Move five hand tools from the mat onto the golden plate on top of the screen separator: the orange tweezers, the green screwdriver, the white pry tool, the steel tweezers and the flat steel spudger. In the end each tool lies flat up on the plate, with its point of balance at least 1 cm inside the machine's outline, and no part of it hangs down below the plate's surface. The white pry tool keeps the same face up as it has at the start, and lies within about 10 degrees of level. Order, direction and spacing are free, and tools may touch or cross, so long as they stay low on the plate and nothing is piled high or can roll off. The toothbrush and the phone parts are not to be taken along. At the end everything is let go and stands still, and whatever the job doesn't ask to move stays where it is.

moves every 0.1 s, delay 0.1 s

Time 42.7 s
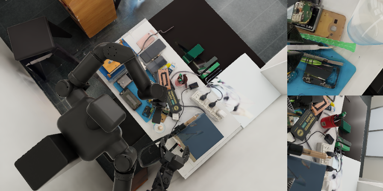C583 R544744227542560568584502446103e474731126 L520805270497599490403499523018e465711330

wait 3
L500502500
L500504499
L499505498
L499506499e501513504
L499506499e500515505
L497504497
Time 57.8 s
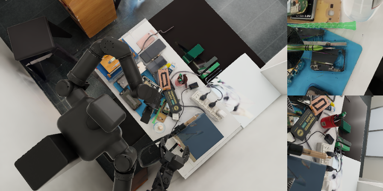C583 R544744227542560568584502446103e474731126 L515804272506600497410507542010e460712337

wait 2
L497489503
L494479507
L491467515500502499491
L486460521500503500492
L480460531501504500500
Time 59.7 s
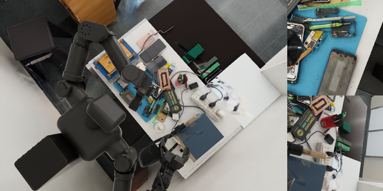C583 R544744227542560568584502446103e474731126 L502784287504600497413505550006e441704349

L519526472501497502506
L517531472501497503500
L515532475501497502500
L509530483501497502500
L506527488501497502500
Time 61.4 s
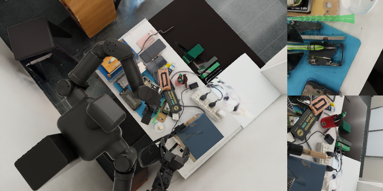C583 R544744227542560568584502446103e474731126 L512806272500600500409500542016e462717336

L500505500e501512502
L500506500e501514502
L498507498
L499505499
L500505500
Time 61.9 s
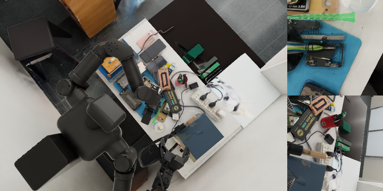C583 R544744227542560568584502446103e474731126 L512809272500600500409500542016e462721336

L500504500
L500504500e500510501
L500503500e500512501
L498504498
L500500500
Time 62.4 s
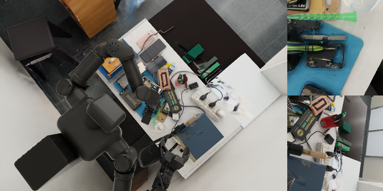C583 R544744227542560568584502446103e474731126 L513810273501600500409500541016e462724337

L500500500
hold
hold
L500500500500500500484
L500500500500500500484
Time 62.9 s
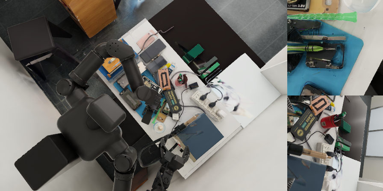C583 R544744227542560568584502446103e474731126 L513810273500600500409500541013e462724337

L500500500500500499491
L500500500500500499491
L500500500500500500491
hold
L500496500
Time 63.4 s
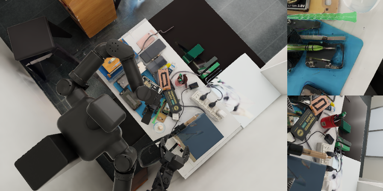C583 R544744227542560568584502446103e474731126 L513810273501600500409500541009e462724337

L499492499
L501485500
L501480501
L502486500
L502494500
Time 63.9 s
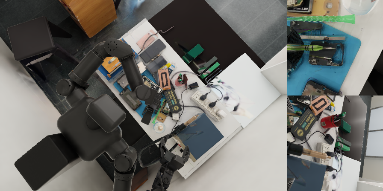C583 R544744227542560568584502446103e474731126 L512805273500600500409500541009e462722337

Le500504501
Le500504501
hold
hold
hold
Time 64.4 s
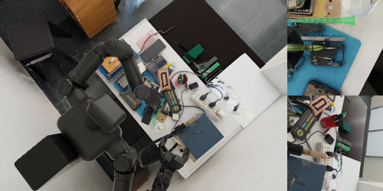C583 R544744227542560568584502446103e474731126 L512804273500600500409500542009e461721338

hold
L497490503
L494480506
L491468515500501499491
L486461521500503499491
L480460530500505499491
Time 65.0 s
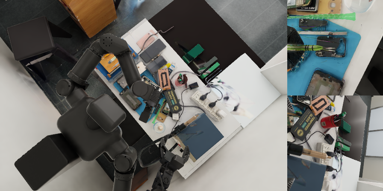C583 R544744227542560568584502446103e474731126 L509795276500600500410500543009e456718342

L475463536501506499491
L471471542501505499491
L468477544500505499491
L466481546500505500491
L467482546500505500491
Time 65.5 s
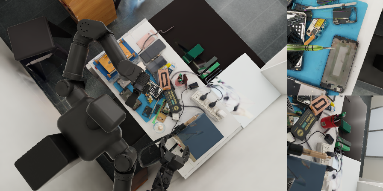C583 R544744227542560568584502446103e474731126 L493780295500600500416500554009e433712356

L467484547500504499491
L466486547500504499491e436498509
L465488547500505500491e438499504
L466488549500504499491
L466492548499504499491
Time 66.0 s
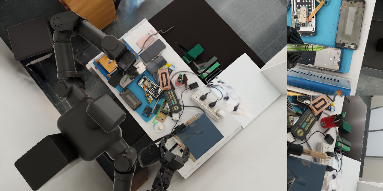C583 R544744227542560568584502446103e474731126 L475773318499600500423500563009e403713362

L466495548500504500491
L466498547500504500491e459510493
L467500546499504500491e464509491
L471502542500504500491
L474507536500504500491
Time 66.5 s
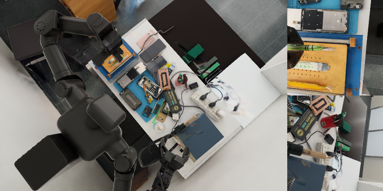C583 R544744227542560568584502446103e474731126 L458772342499600499430500571009e382720360

L480514527499503500491
L485519520499501500491
L491518510
L495516504
L498509501e500497500
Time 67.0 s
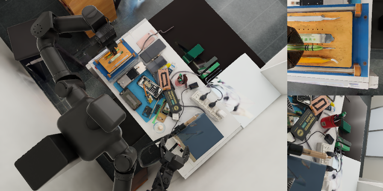C583 R544744227542560568584502446103e474731126 L451779352500600499433501574009e375724358

L498503500e501495500
L501497502
L501498502
hold
hold
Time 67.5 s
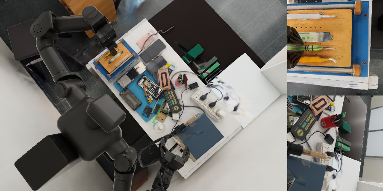C583 R544744227542560568584502446103e474731126 L450780353500600498433501574009e375723358

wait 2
L500502500
L500504500500501501491
L500505499
L500506499
L500506499
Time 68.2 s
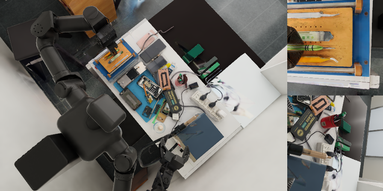C583 R544744227542560568584502446103e474731126 L451781353499600499434500575009e375723358

L499506499
L499505499
L499504499
L499504499
L499504499e499495499
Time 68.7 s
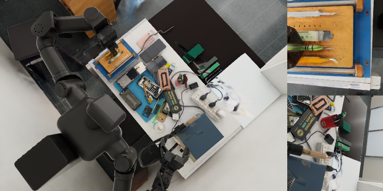C583 R544744227542560568584502446103e474731126 L451783353499600499434500575009e375724358

L500500500
L500500500
hold
hold
hold
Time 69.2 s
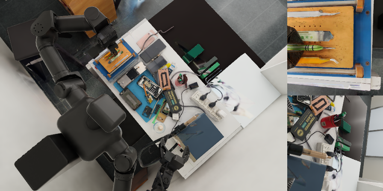C583 R544744227542560568584502446103e474731126 L451783353499600499434500575009e376722358

L500501500500500500514
L500501500500500500508
L499500499500500500506
L500500499
hold
hold
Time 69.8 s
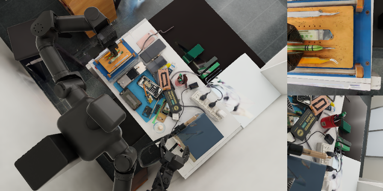C583 R544744227542560568584502446103e474731126 L451783353499600499434500575016e376722358

L501490498
L503481496
L513474487501499498500
L521472477501498498500
L529479467501497498500
L534488461500497498500
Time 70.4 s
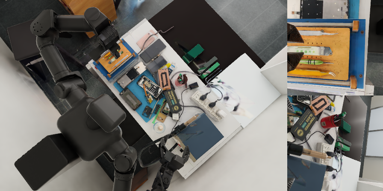C583 R544744227542560568584502446103e474731126 L457774345500600497431502572017e379717358

L534495457500497498500e529467501
L535499457501497498500e533464498
L534500460502497499500
L534503458501497499500
L534506457500497499500
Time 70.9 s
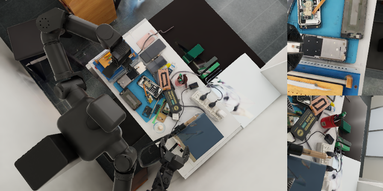C583 R544744227542560568584502446103e474731126 L475773323504600496424506565017e396703358

L533509457500497499500
L534511458500497499500
L534513457500497499500
L534514458500497499500
L534514457500497499500
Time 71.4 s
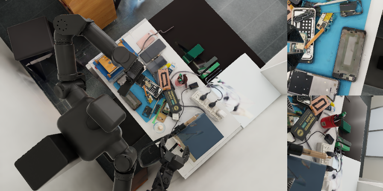C583 R544744227542560568584502446103e474731126 L493778301508600495419509558017e420693352

L534515457499497499500
L534517457499497499500
L531523461499497499500
L527529464499497499500
L519533472499496500500
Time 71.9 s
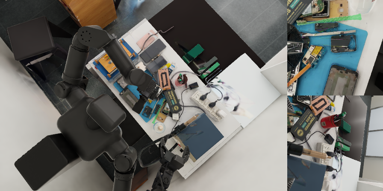C583 R544744227542560568584502446103e474731126 L511787281511599495415512551017e444694341

L513534477499496500500e531528490
L508532485499497500500e523530497
L503529486
L502521492
L501516496
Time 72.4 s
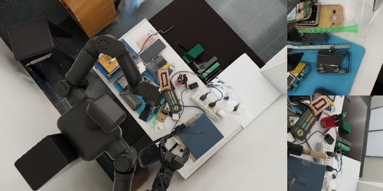C583 R544744227542560568584502446103e474731126 L517802273512599494412514546017e457704336

L501508498e504513502
L500503499e501510503
L499500497
hold
hold
